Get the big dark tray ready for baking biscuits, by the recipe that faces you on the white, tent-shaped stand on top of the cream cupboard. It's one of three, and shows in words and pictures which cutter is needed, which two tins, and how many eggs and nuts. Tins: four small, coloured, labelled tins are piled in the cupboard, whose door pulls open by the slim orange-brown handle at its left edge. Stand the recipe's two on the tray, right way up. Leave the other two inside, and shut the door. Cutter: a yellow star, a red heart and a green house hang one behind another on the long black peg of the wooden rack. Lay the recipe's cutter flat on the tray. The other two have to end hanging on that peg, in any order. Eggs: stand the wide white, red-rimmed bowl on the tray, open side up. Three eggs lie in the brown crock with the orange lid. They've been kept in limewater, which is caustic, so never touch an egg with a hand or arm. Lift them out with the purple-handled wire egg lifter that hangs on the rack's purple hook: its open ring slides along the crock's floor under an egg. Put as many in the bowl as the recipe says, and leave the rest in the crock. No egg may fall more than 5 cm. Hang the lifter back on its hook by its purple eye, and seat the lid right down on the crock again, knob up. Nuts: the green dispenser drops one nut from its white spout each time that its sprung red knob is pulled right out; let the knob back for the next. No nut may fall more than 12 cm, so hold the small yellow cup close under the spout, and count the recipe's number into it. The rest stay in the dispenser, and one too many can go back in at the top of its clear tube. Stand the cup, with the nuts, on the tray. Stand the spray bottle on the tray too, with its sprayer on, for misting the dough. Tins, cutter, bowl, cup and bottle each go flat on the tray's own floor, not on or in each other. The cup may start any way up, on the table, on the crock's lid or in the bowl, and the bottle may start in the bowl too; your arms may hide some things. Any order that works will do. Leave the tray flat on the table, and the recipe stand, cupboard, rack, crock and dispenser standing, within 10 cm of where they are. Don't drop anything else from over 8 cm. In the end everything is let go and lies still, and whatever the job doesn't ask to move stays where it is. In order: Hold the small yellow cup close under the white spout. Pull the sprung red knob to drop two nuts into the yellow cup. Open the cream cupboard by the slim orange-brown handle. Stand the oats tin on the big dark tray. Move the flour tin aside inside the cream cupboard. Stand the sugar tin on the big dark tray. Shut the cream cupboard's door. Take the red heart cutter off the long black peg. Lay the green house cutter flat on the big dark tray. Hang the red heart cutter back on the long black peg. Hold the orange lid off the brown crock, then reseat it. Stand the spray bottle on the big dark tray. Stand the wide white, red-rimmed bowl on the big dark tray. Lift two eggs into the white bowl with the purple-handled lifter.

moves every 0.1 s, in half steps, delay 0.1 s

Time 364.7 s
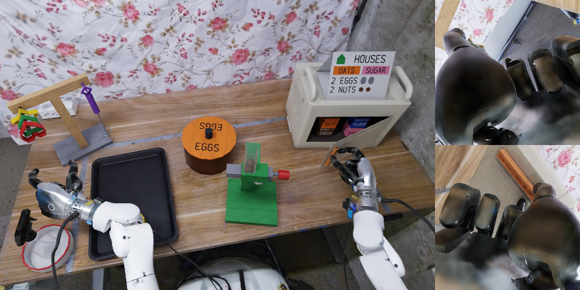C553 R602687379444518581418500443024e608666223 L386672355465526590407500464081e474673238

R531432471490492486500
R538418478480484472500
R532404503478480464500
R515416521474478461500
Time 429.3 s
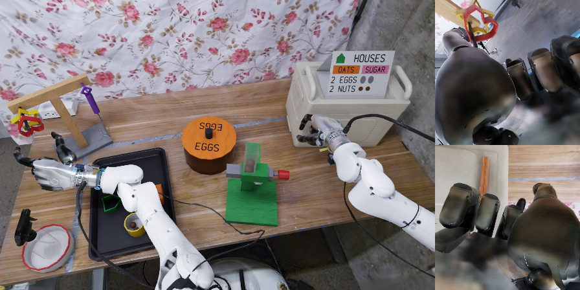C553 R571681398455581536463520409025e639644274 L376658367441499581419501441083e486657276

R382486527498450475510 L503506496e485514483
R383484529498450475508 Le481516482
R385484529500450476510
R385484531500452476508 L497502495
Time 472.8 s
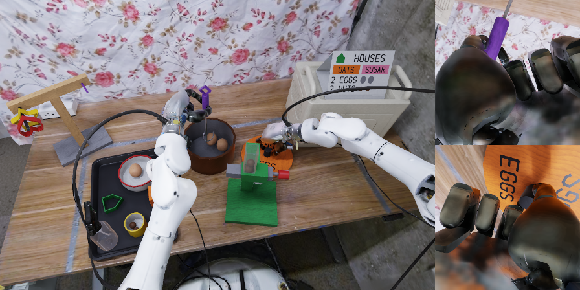C553 R552713401500600500566500425024e624631307 L494652398566554553437500578017e459666259

L499616496
L499588496
L499568496
L498534498
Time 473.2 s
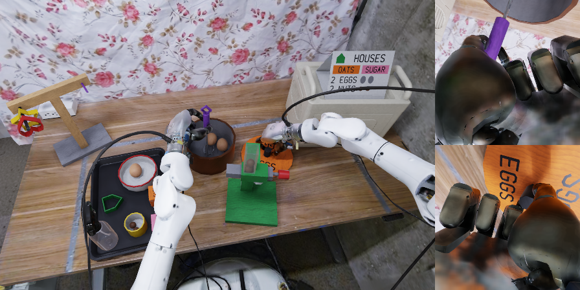C553 R552713401500600500566500425024e624631307 L494670398565555552437501578017e461669253

L500516498
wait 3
L500502498
L500504498
L500506500
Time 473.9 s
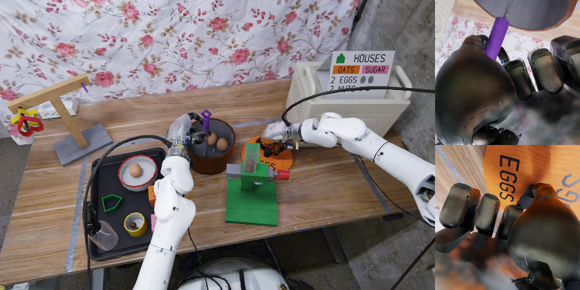C553 R552713401500600500566500425024e624631307 L494674398565555552437501578017e461669252

L500506500
L500506500
L500506500
L500506500
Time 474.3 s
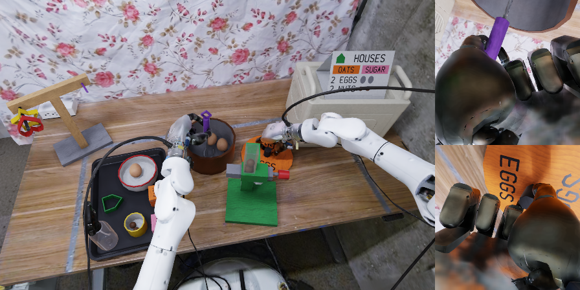C553 R552713401500600500566500425024e624631307 L494674398565555552437501578017e461669252

L500506500
L500506500
L500506498
L500508498
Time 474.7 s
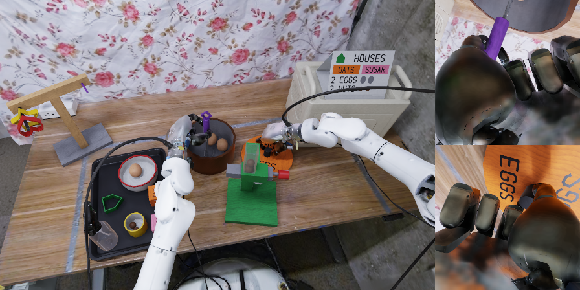C553 R552713401500600500566500425024e624631307 L494675398566555552437501578017e461669251

L500510498
L500500500
hold
hold
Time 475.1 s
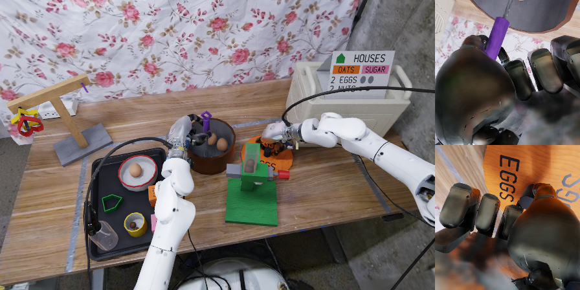C553 R552713401500600500566500425024e624631307 L494675398566554552437501578017e461669251

hold
L501500508
L501500516
L503500529
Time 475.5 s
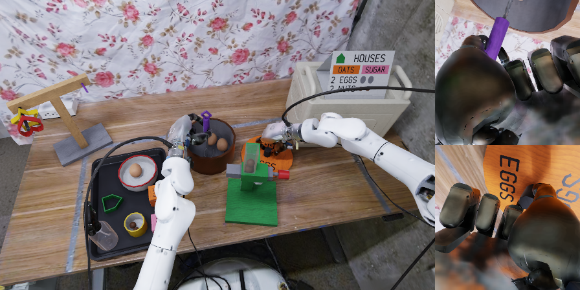C553 R552713401500600500566500425024e624631307 L494675399566555552437501578017e461669253

L508500538
L509500544
L510500546
L509500540
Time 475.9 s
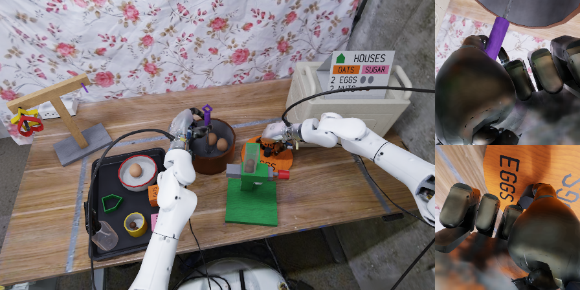C553 R552713401500600500566500425024e624631307 L495675406565555552437501578017e463667259

L508500534
L505490509508500499490
L500482486515500496490
L498458473515500496490
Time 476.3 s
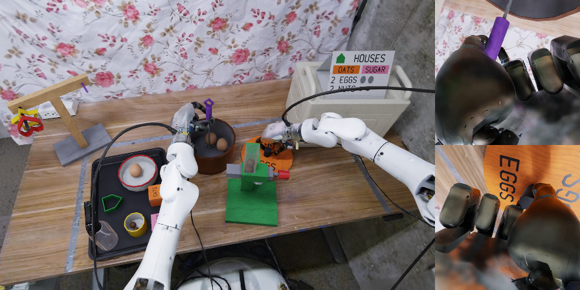C553 R552713401500600500566500425024e624631307 L496673411566552554437499578017e464666263

L494438475511500498490
L494404485506500499490
L495388491
L496382497
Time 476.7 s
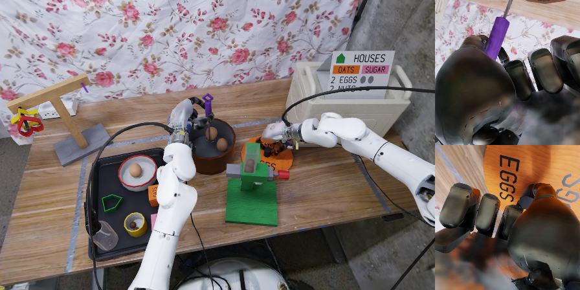C553 R552713401500600500566500425024e624631307 L496661406567549556437497578017e463667260

L500386498
L500430500
L502466502e486492512
L500494500e487496504
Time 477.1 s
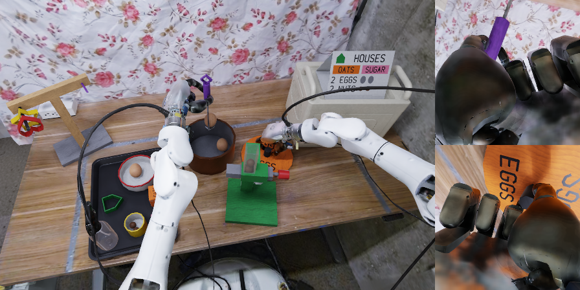C553 R552713401500600500566500425024e624631307 L495645406567548557437496577017e462665264

L498496500
L498492502
L500494500
L500494500
L500494500
L500494500
L500494500
L500496502
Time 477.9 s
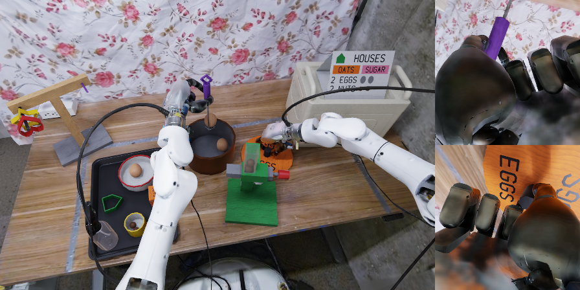C553 R552713401500600500566500425024e624631307 L495645406567548557437495577017e460664264

hold
hold
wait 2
L483502491500504500490
L467502480500508500490
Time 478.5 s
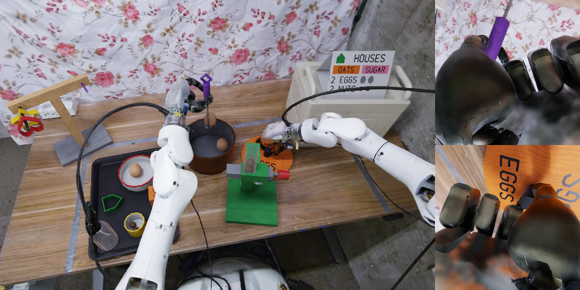C553 R552713401500600500566500425024e624631307 L495644406567548557438495578017e459664264

L438508469500508502490
L425512463500510502490
L410516454500512502490
L399518448500512502490
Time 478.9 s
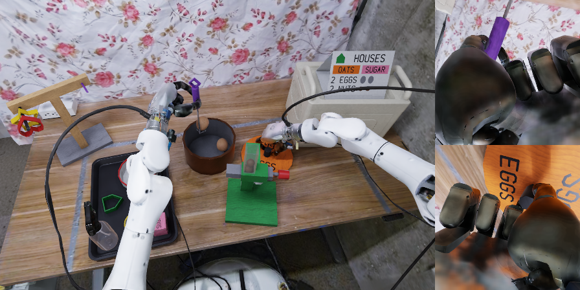C553 R552713401500600500566500425024e624631307 L485644400572547551445495583017e451665258

L393522447497510504490
L395524448497510504490
L397526448497510504490
L398530446497510504490
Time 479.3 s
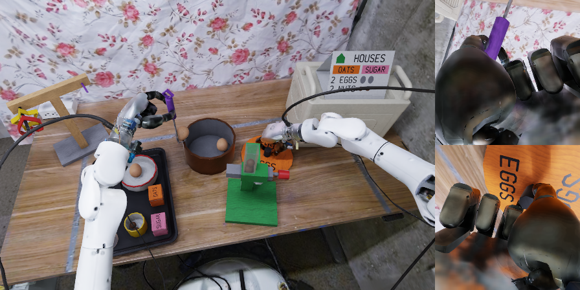C553 R552713401500600500566500425024e624631307 L467645389577547544453494588017e440663248

L400532446498510502490
L400534446498510502490
L401534449498512502490e450470469
L405534451498512502490e453468478
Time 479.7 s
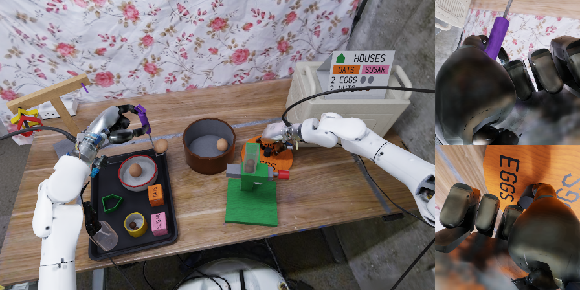C553 R552713401500600500566500425024e624631307 L449649379580547536462494592017e431660241

L421544462495508503490
L442548472498504502490
L472546485
L489542494
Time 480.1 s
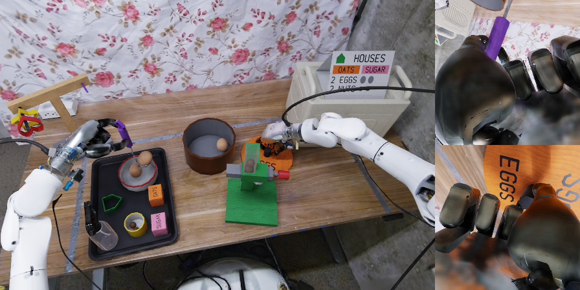C553 R552713401500600500566500425024e624631307 L436657372582548531467494594017e425656238

L498526498
L502512498
L500504498
hold
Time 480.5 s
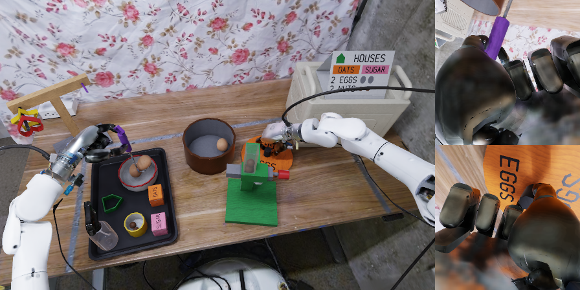C553 R552713401500600500566500425024e624631307 L435661372582548531467495594017e426656238

hold
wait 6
L499508492
L499516482
L502526486496500501490
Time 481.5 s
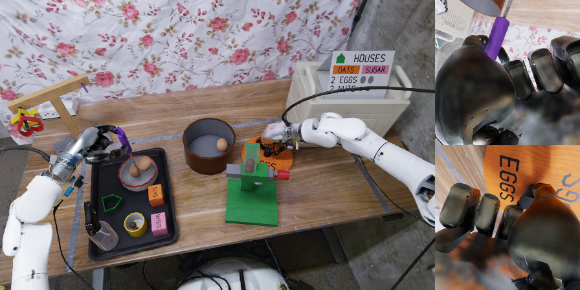C553 R552713401500600500566500425023e624631307 L435662371582548531467494594017e426656238

L505530495493500503490
L507532505491502503490
L509534510491502505490
L506532515491500505490
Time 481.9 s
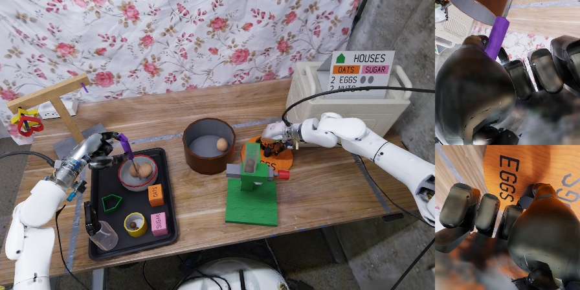C553 R552713401500600500566500425023e624631307 L436668370581551529468498595017e426657237

L506524515493500503490
L503514519495500503490
L501506520
L498498522498500502490
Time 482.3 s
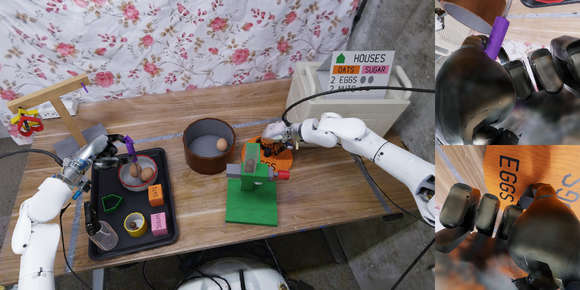C553 R552713401500600500566500425023e624631307 L437674372580554526468502595017e426656240

L496496522
L496496522
L496496522498500502490
L499496520
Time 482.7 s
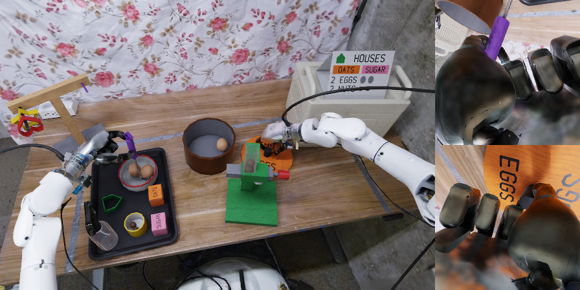C553 R552713401500600500566500425023e624631307 L436674376580555525468503595017e426655244

L498496522498500502490
L498498514
L499496506
L500498502
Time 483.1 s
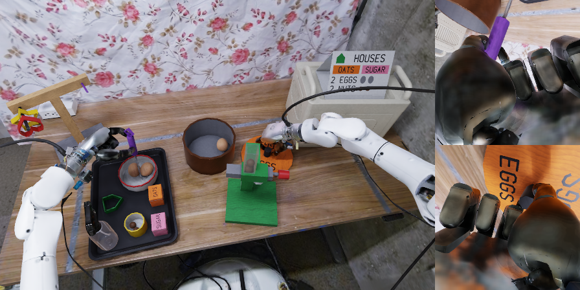C553 R552713401500600500566500425023e624631307 L436674379579556525468504595017e426655247

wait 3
L500502502
L500504502
L500504500
L500504500
L500506500
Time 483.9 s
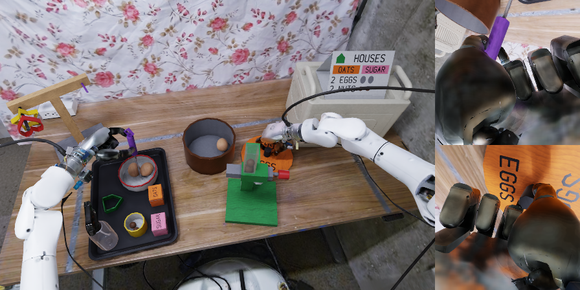C553 R552713401500600500566500425023e624631307 L436674379579556525468504595017e426655247

L502506500
L502508500
L502510500
L500500500
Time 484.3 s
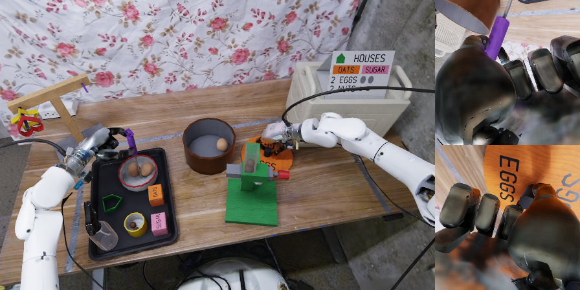C553 R552713401500600500566500425023e624631307 L436675379579556525468504595017e426655247

hold
hold
hold
L497504495
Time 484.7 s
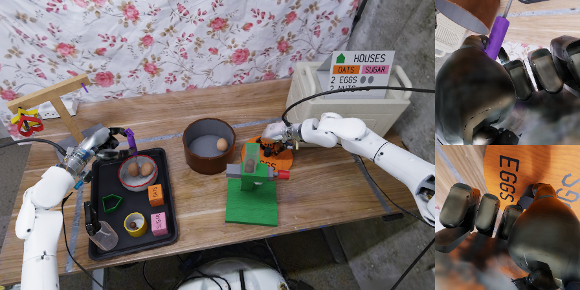C553 R552713401500600500566500425023e624631307 L436675379579556525468504595017e426655247

L495504491
L486504475
L482504464
L481506468
L486506473
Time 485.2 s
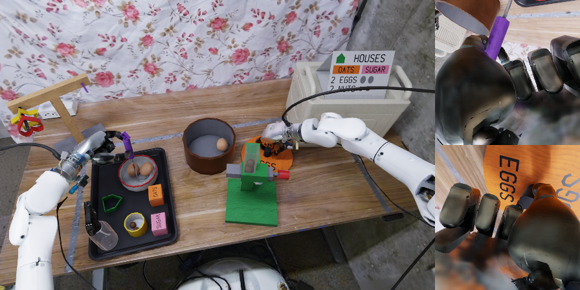C553 R552713401500600500566500425023e624631307 L433675375579556525468504595017e425654244

L490504476
L490504478
L491504480
L493504483
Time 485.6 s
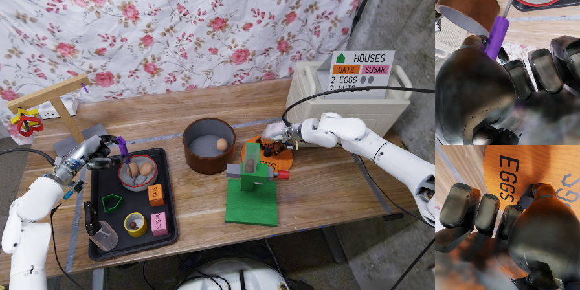C553 R552713401500600500566500425023e624631307 L431675371579556525468504595017e424654241

L494504485
L496500489
L499494494
L500496498
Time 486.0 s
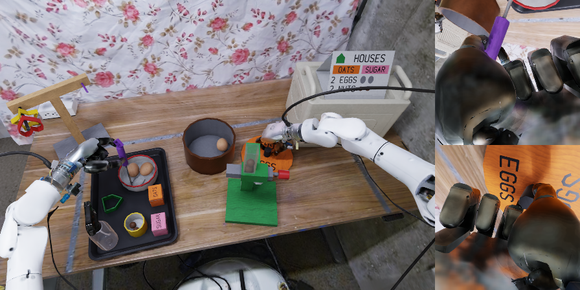C553 R552713401500600500566500425023e624631307 L430674369579556525468504595017e424654239

hold
hold
hold
L498488498
L498472498
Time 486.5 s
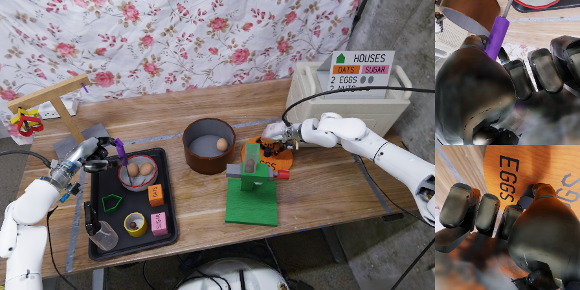C553 R552713401500600500566500425023e624631307 L430674369579556524468504595016e423654239

L498444500
L500426500
L492434513504486501490
L483452526504474503490
